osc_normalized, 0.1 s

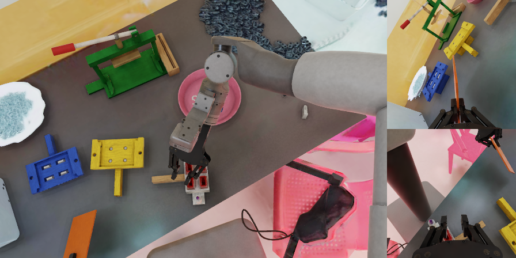R 316 -32 134, -59 58 -55, 67 74 6, 24. L 235 248 85, 90 -35 -25, -41 -54 -73, 3. Camera 168 -52 855, 32 -5 -95, -32 -95 -6

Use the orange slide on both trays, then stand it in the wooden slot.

[-0.013, 0.030, 0.023, 0.043, 0.081, -0.057, 0.36, 0.041, -0.025, 0.040, -0.082, 0.062, -0.047, 1.00]
